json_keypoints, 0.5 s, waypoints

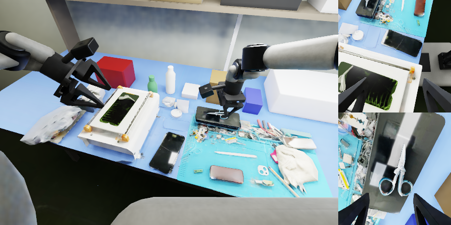R 517 -151 72, 0 0 -100, 100 6 0, 56. L 402 232 233, 1 -70 -71, -100 0 -1, 69. Base. Camera 65 60 511, 70 0 -71, 0 -100 0
{"right": {"points": [516.5, -152.1, 192.1, 478.9, -153.8, 72.0, 554.5, -149.1, 72.1]}, "left": {"points": [401.6, 316.3, 317.7, 357.5, 231.8, 232.2, 447.0, 231.8, 232.9]}, "base": [0.0, 0.0, 0.000]}

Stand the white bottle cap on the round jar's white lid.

{"right": {"points": [470.7, -253.1, 197.0, 449.0, -270.2, 77.3, 489.1, -236.8, 76.6]}, "left": {"points": [401.0, 316.7, 317.3, 357.1, 231.6, 232.0, 447.6, 231.7, 233.3]}, "base": [0.0, 0.0, 0.002]}
